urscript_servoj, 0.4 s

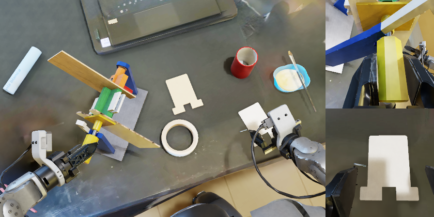R joints 38 -59 -13 -20 63 20 -1, 181 -320 46, 68 -1 -73, -2 -100 0, 78. L joints -56 61 -19 19 -93 76 -26, 316 92 189, 24 -89 -38, -42 -45 79, 26. Camera 96 35 979, 26 -15 -95, -49 -87 0
servoj([0.6624, -1.0328, -0.2271, -0.3530, 1.0999, 0.3577, -0.0110]) # right
rq_move(6) # right
servoj([-0.9784, 1.0628, -0.3388, 0.3309, -1.6272, 1.3348, -0.4552]) # left
rq_move(172) # left

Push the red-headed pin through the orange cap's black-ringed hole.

rq_move(4) # right
servoj([-0.9057, 1.0534, -0.3550, 0.3013, -1.5165, 1.2227, -0.5938]) # left
rq_move(255) # left
